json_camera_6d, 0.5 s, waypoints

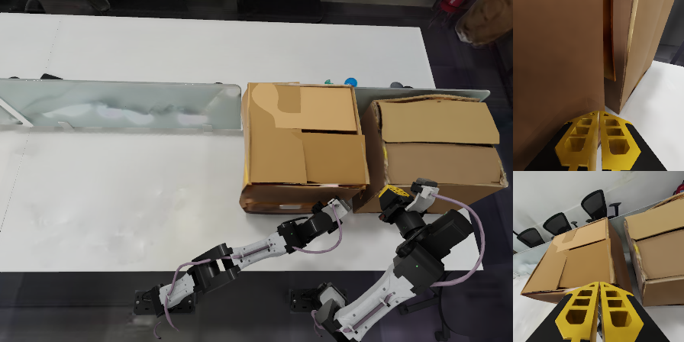R 338 47 798, -18 -71 68, 92 12 37, 0. L 279 115 1048, 73 -43 53, 61 75 -23, 0. Camera 1183, 5 -37 -93
{"right": {"position": [0.338, 0.047, 0.798], "rotation": [0.348, -0.693, -0.632, 0.920, 0.121, 0.374], "gripper": 0.000}, "left": {"position": [0.279, 0.115, 1.048], "rotation": [0.303, -0.495, -0.814, 0.614, 0.755, -0.230], "gripper": 0.000}}

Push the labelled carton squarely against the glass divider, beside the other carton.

{"right": {"position": [0.338, 0.047, 0.798], "rotation": [0.347, -0.692, -0.633, 0.920, 0.121, 0.373], "gripper": 0.000}, "left": {"position": [0.289, 0.102, 1.056], "rotation": [0.282, -0.492, -0.823, 0.646, 0.732, -0.216], "gripper": 0.000}}
